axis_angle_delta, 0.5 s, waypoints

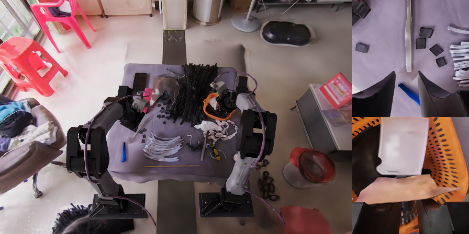R 454 -274 46, 47 25 -84, 63 -77 12, 18. L 340 194 59, 23 -14 -96, -53 -85 0, 31. Camera -86 -23 886, 51 1 -86, -1 -100 -1

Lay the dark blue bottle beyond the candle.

right position: 0.6 0.1 3.1; rotation: -0.17 -0.99 -0.01 0.4; gripper: 0.8
left position: 0.4 -0.3 -2.2; rotation: 0.58 0.81 -0.07 4.1; gripper: 3.2
